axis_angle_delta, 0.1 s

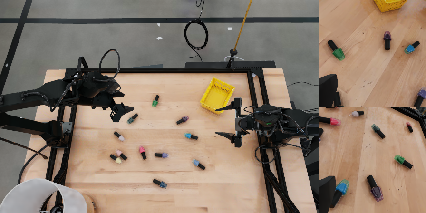R 33 -205 183, 18 89 -41, 90 3 44, 80. L 83 142 250, 22 -71 -67, -82 -50 27, 75. Camera -281 6 1031, 41 1 -91, 1 -100 -1

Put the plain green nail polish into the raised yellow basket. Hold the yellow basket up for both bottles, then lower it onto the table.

right position: 0.7 0.1 -0.6; rotation: -0.77 -0.60 -0.19 4.7
left position: 0.7 -1.2 -0.4; rotation: 0.75 0.51 0.42 3.5; gripper: 7.5
